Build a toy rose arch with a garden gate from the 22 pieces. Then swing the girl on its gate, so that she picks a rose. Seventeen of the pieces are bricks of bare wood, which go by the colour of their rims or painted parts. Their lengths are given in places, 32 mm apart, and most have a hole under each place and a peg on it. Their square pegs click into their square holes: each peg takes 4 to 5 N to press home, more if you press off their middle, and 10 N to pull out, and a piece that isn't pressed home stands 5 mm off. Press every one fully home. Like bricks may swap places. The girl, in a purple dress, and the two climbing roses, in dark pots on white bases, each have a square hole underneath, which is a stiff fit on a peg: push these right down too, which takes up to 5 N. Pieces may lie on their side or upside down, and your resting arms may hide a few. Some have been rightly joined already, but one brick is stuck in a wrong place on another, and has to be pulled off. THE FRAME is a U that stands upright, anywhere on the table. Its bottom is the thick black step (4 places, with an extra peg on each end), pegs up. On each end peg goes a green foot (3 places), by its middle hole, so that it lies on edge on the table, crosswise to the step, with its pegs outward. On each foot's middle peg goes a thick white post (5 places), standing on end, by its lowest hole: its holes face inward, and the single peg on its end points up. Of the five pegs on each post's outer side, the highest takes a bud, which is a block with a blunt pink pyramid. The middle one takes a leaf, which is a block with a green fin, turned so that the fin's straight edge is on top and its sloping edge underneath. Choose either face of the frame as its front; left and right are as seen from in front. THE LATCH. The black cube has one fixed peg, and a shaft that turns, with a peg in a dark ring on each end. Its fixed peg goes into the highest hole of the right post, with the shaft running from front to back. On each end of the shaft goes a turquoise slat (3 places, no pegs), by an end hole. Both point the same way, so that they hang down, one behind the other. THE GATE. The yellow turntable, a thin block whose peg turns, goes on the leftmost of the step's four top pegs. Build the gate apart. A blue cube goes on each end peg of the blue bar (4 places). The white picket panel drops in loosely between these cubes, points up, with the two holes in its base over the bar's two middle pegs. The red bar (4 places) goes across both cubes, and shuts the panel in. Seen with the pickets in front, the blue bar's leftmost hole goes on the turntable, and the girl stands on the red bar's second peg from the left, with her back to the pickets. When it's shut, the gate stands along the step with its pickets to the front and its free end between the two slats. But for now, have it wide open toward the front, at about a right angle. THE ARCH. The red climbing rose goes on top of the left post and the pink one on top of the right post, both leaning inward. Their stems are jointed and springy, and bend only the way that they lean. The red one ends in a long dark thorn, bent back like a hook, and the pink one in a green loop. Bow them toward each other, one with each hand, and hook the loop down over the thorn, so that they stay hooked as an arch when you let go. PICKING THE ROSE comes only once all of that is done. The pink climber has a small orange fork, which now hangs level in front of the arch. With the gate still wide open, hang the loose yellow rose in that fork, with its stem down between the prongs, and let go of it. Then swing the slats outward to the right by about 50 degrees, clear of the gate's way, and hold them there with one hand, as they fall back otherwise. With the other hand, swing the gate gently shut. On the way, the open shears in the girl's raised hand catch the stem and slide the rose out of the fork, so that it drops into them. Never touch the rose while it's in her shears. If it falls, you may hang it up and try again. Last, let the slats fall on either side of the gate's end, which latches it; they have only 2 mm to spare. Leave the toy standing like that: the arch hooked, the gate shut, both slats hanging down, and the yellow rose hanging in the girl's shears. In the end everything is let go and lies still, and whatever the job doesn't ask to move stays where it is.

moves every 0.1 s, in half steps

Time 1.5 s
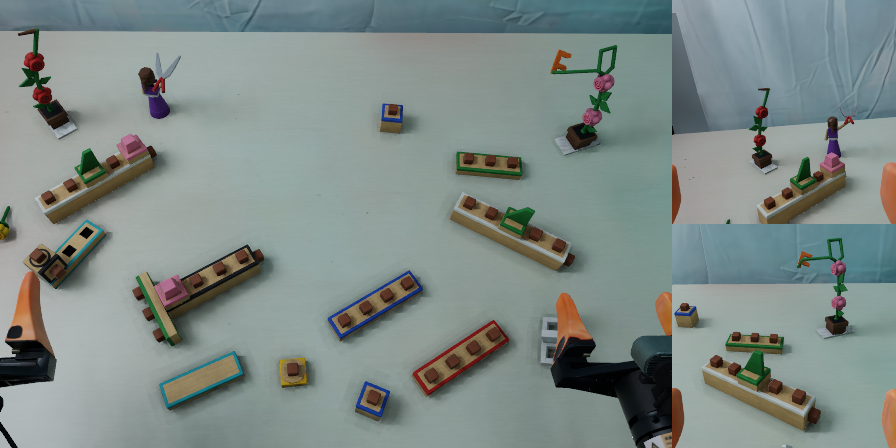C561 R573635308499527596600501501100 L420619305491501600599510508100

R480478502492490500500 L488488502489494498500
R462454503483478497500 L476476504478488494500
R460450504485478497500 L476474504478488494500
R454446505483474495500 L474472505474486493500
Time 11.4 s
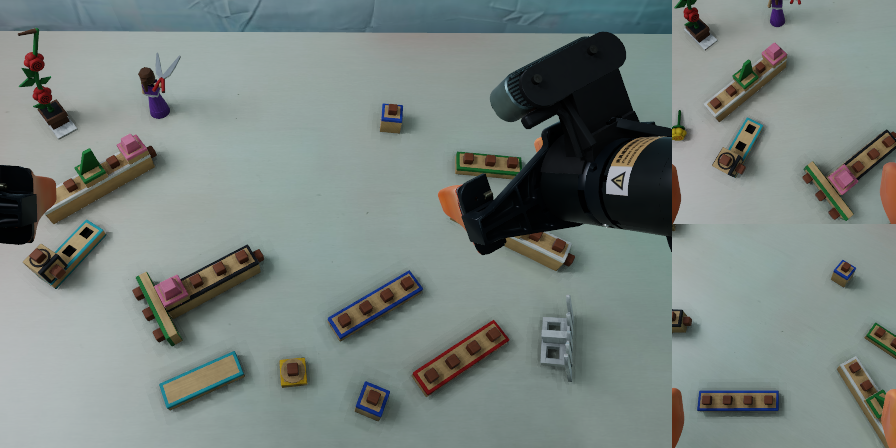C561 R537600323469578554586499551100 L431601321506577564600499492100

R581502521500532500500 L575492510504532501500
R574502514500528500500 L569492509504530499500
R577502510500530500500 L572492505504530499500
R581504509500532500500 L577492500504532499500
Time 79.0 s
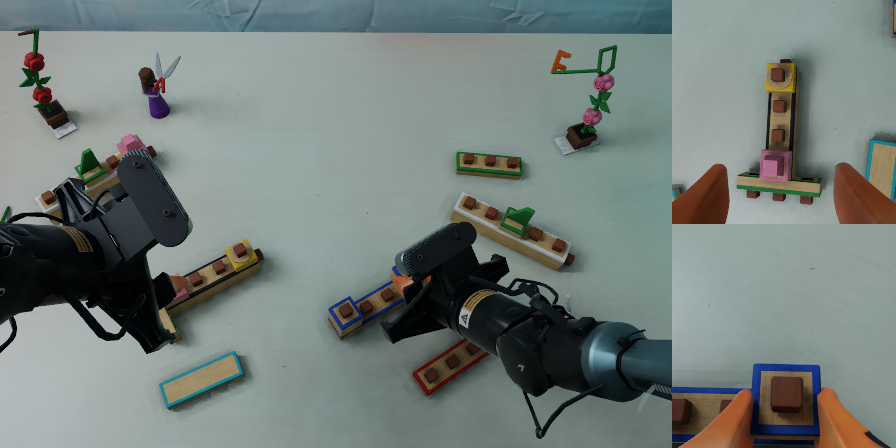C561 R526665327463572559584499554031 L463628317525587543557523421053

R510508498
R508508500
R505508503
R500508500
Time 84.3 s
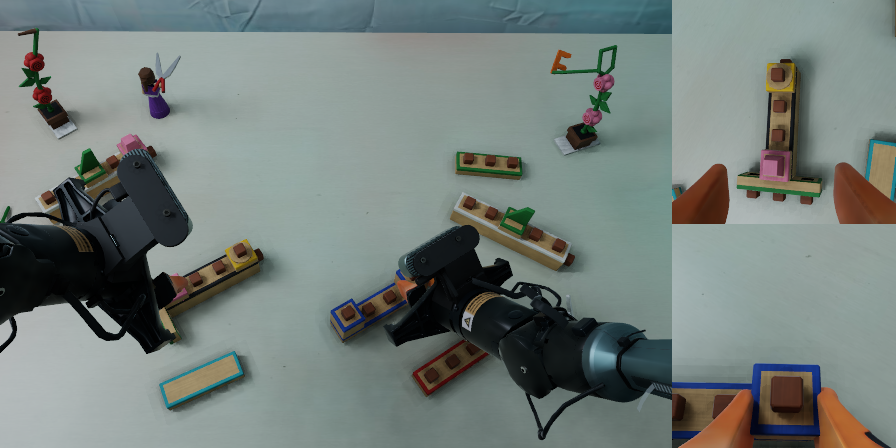C561 R528666326464573558585499553031 L463628317525587543557523421053

R508492499
R503492495
R500492492
R495492497
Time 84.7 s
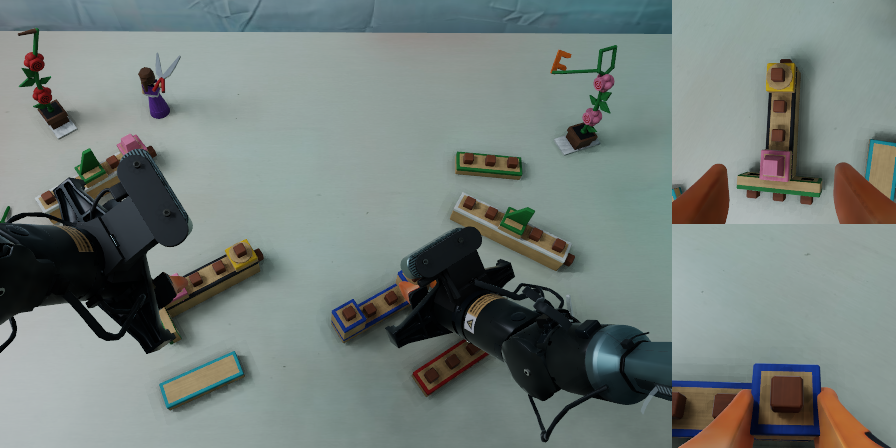C561 R528666326464573558585499553031 L463628317525587543557523421053

R492492501
R489492506
R485492509
R488492510
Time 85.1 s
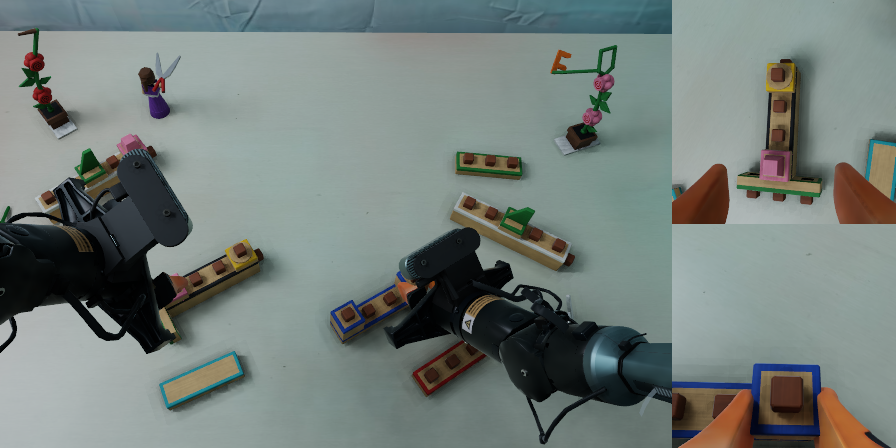C561 R527666326464573558585499553031 L463628317525587543557523421053

R492492510
R497492507
R503492504
R501494504
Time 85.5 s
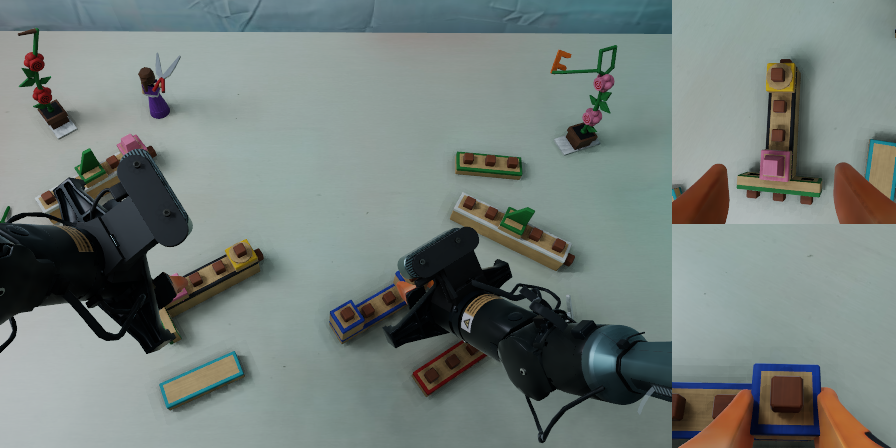C561 R527666326464573558585499553031 L463628317525587543557523421053

R499496504
R497496505
R499496504
R499496504
R499496504
R499496504
R499496504
R499496504
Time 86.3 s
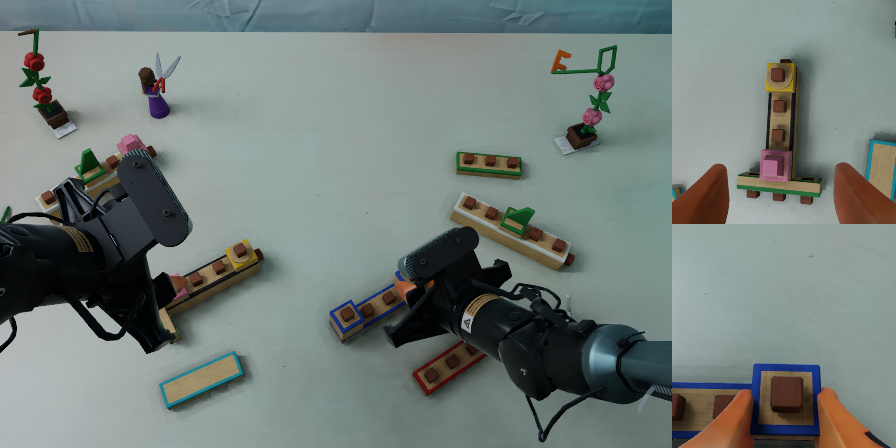C561 R527666326464573558584499554031 L463628317525587543557523421053

R499496504
R499496504
R498496502
R498496502
R498496502
R498496502
R498496502
R498496502
R498496502
R498496502
R498496502
R498496502
R498496502
R498498502
R498498502
R498498502
R498496502
hold
R498500502
R500504500
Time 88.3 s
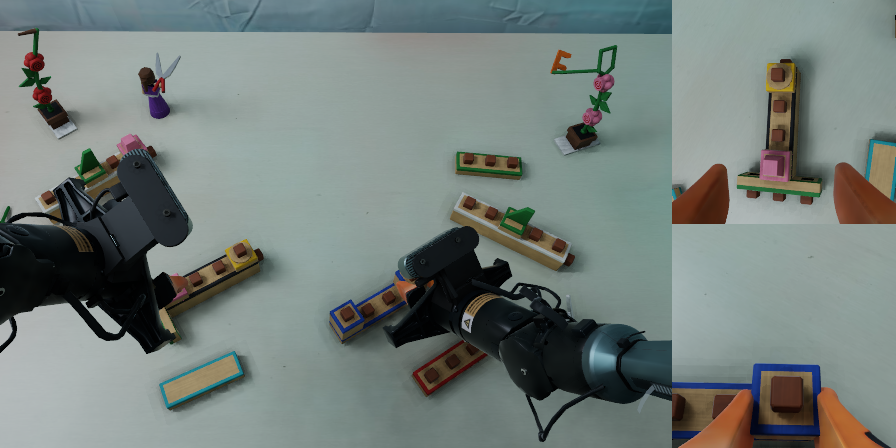C561 R527666326464573558584499554031 L463628317525587543557523421053

R500508500502500502490
R500510498
R502516491498500500490
R507522484493498497490
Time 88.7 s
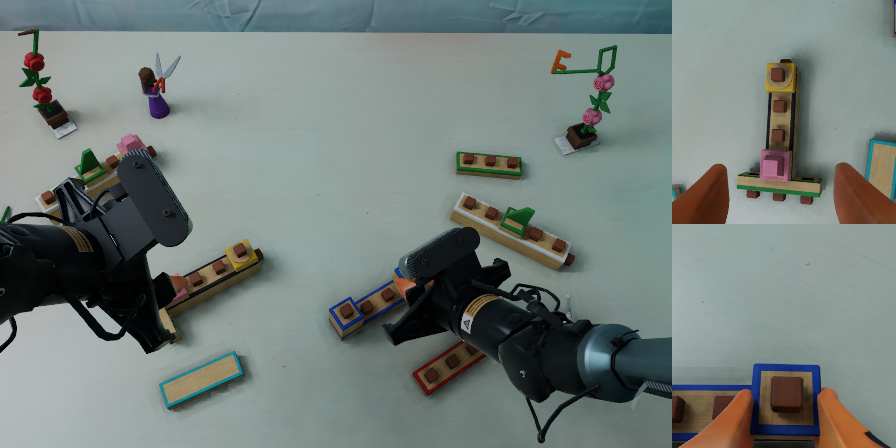C561 R527666327463571560585500553031 L463628317525587543557523421053

R508526480491498494490
R512530477488498492490
R515536473486498490490
R519540470484500489490
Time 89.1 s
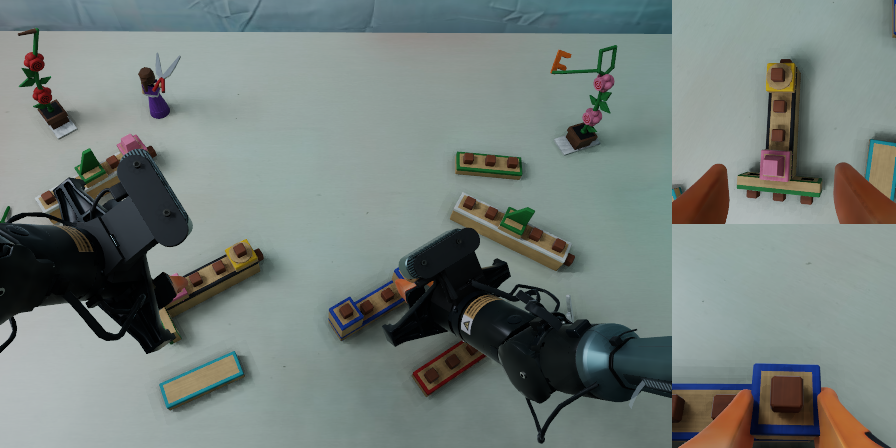C561 R527667327463571560585500553031 L463628317525587543557523421053

R520544466481498487490
R523548461479498486490
R525552459477500486490
R526554456477498484490
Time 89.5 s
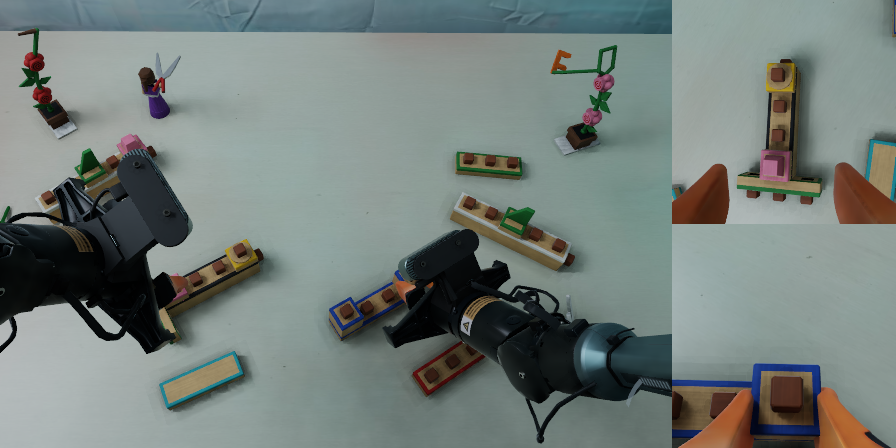C561 R527668327463572559585499553031 L463628317525587543557523421053

R525550459479498486490
R525550459479500486490
R525548459479500486490
R525548461479500486490
R520538468482500489490
R516528475486500492490
R512520479491500494490
R507512484493500495490
R504506491496500499490
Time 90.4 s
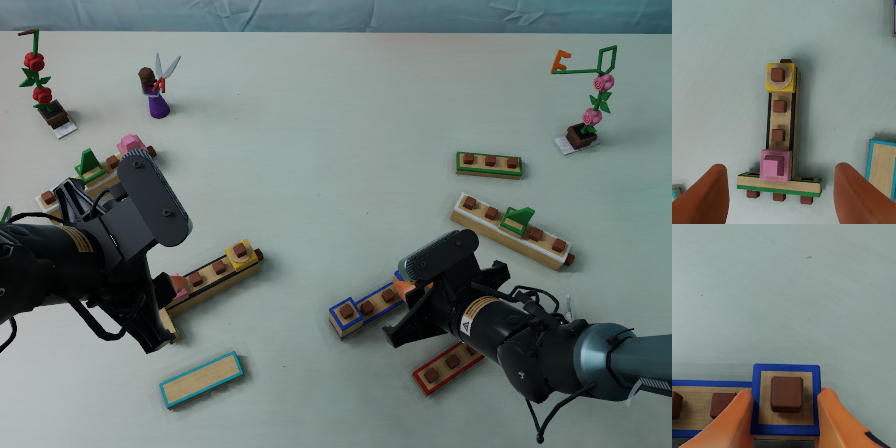C561 R527668327463572559585499553031 L463628317525587543557523421053

R500496498500500500490
R499498496
R501500494
R501498496
R501498496
R501500496
R501500496
R501498496
R501498496
R501500496
R499500496
R499498496
R499498496
R501500496
R501500496
R501498496
R501498496
R501500496
R499498496
R499498496
R499500496
R501500496
R501498496
R501498496
R501500496
R501500496
R501498496498498500514
R499498496498498500512
R501500494498500500510
